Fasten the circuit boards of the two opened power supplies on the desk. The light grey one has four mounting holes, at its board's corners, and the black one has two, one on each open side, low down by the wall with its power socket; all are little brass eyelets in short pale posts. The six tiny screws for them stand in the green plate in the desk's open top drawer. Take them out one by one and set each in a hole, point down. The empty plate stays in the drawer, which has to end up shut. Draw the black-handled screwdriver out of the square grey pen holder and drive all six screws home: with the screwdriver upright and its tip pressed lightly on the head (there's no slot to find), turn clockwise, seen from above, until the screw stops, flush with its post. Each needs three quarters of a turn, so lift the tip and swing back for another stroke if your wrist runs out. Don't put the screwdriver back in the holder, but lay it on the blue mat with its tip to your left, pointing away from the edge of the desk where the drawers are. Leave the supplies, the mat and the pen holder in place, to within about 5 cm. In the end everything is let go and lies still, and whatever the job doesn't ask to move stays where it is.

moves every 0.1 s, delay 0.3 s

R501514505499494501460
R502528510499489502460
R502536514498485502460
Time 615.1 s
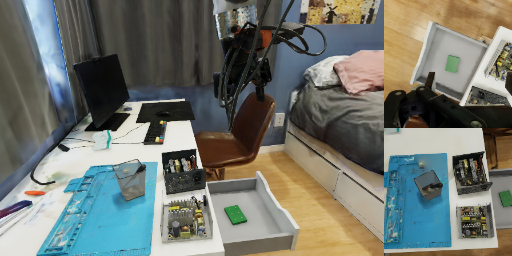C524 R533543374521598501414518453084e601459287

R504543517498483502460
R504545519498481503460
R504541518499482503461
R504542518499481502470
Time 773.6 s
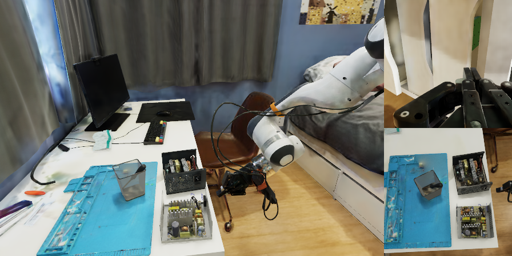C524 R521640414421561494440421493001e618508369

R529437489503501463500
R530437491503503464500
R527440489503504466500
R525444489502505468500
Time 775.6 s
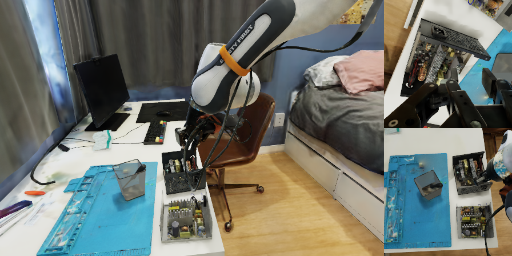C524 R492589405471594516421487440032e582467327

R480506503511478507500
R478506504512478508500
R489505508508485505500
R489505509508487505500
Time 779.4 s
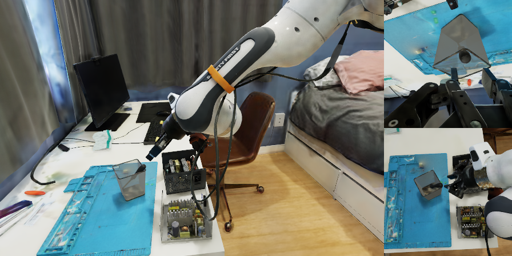C524 R463590401437577514477500403032e584481349

hold
R492508501
R485515502
R484516502
R480517504
R478518506
R479518508
R480517509499502502500
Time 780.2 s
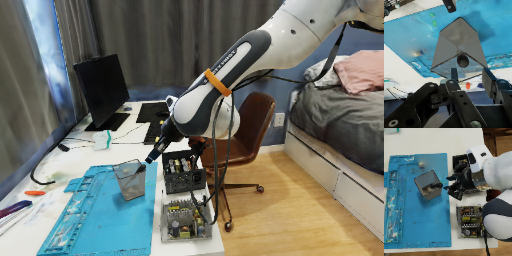C524 R462593400439578514478501402032e582481349

R481516509499502502500
R482514509499503502500
R483513508499503503500
R485511507499502503500
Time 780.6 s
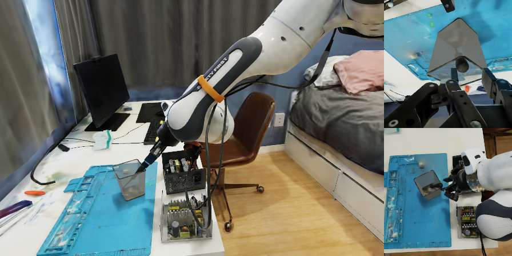C524 R459596400439578514479501402032e578484350

R485511507499502503500
R486512508500502502500
R487511508500502502500
R488509506500502502500
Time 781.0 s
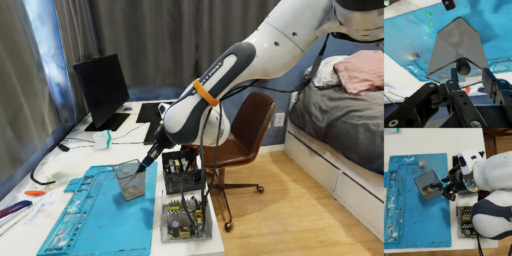C524 R457598401439578513479500402032e576486351

R489507506500502502500
R491506506500502502500
R491506506500502503500
R492506505499502503500
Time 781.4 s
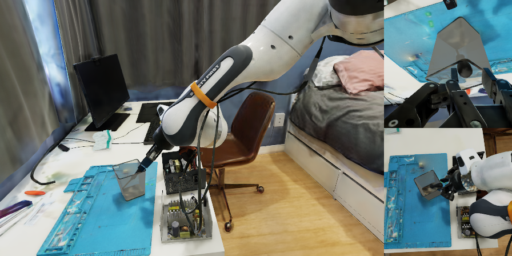C524 R455600401440578513479500402032e575487351

R493506504499502502500
R494505503
R496502502
R498500501
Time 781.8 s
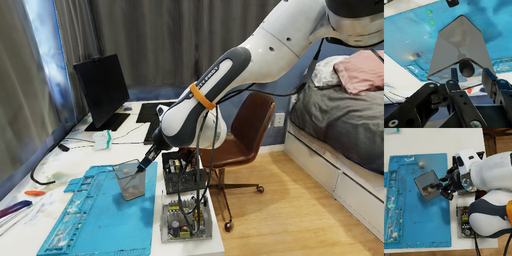C524 R455600402439578514478500402032e574488352

hold
R501498500
R502499499
R502499499
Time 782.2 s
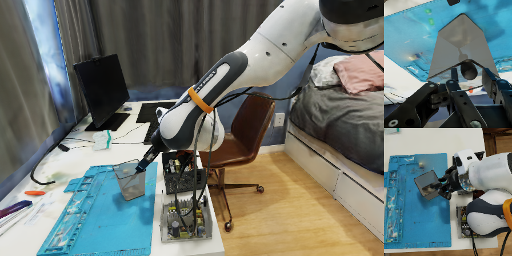C524 R453602403438577514477499403032e573490353

R502499499
R502499499
R502499499
R502499499
R502499499
R502499499
R502499499
R502499499
R502500499
R502500498
R502501498
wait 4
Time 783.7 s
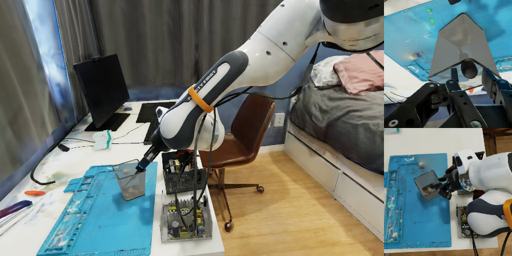C524 R453601403438577514477500403032e573490353

hold
R499500500500500500468
R499500500500500500468
R498497501500500498471
R497493502499499497480
